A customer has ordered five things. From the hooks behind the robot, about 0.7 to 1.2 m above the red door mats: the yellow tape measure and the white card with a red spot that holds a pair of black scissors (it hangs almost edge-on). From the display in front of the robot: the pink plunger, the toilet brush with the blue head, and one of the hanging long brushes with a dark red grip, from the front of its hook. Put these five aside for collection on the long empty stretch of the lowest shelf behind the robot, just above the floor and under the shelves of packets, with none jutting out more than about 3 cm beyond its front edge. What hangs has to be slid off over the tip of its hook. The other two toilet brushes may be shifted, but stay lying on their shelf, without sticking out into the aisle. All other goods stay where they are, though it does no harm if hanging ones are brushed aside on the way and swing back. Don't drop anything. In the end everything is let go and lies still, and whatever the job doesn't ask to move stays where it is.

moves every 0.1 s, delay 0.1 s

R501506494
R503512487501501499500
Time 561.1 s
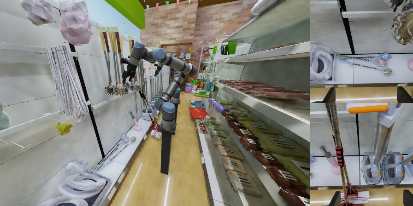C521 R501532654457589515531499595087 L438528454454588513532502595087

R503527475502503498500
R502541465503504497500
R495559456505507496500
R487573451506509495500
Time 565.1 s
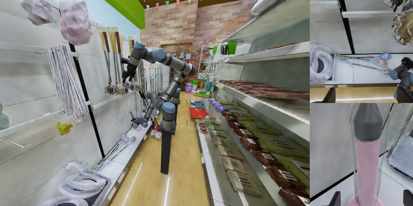C521 R416723590480541589589470534087 L438528454454588513532502595087

R499502502
hold
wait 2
R498505508 L496497507500498503494
R497509515 L492494515500496505494
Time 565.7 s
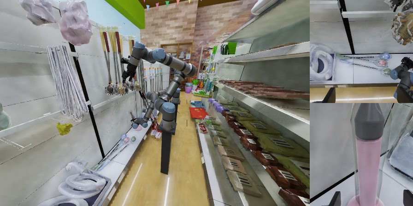C521 R415724590480541589589470534087 L438528454454588513532502595087

R494515528 L484486532501492513479
R491520538 L477478547501489519479
R490522545 L474468560502488527468
R490523548 L473460570503487532469
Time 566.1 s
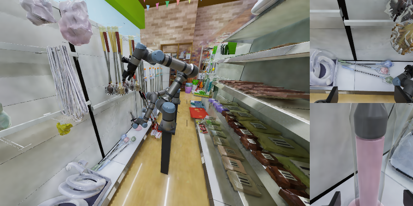C521 R414727596480540589589470534087 L434526460446584510526505596075

R491520542 L478455575506488536473
R492517536 L483452577508489539476
R495511524 L492452576510491541489
R497507515 L499453573511492541491
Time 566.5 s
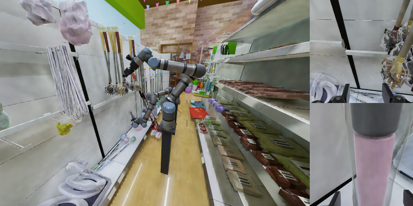C521 R412732606480540589589470534087 L428516476424565505514509599047

R498504508500499500460 L508455567512493541500
R499502504500499500460 L515457561513493540500
R499501502500500500460 L523460554513493538500
L528463549514493537500
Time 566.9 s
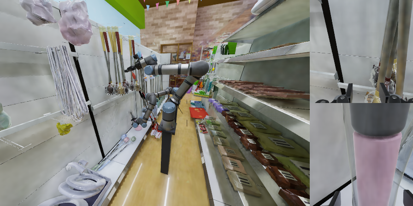C521 R411733609479541589589470534080 L428504493406535504506505600042

R501501501500500500460 L532467543513494533500
R501500501500500500460 L534471539513495530500
R501500500499500500460 L531478531511497523500
R501500500500500500460 L526484524509498518500
